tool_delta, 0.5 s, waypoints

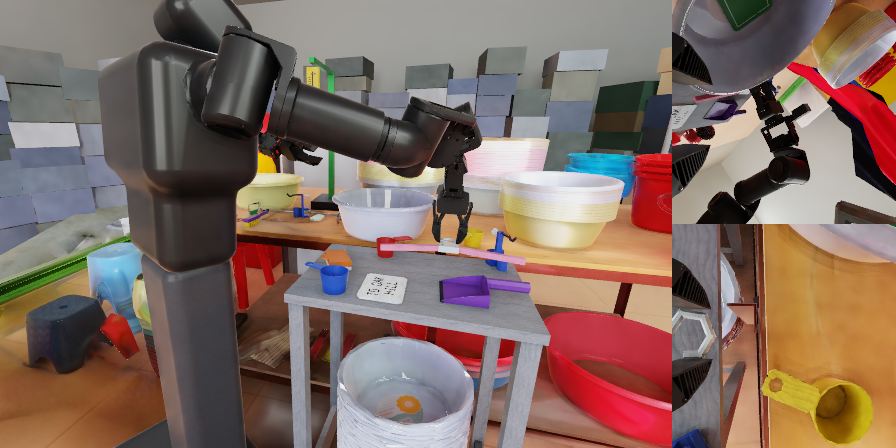R 324 305 904, 8 97 24, 95 0 -31, 42. L -66 89 1172, 80 15 -58, -29 -75 -60, 51. Camera 360, 0 28 96, 100 0 0

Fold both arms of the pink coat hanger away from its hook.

R516478452521514504458 L500500500500500500501
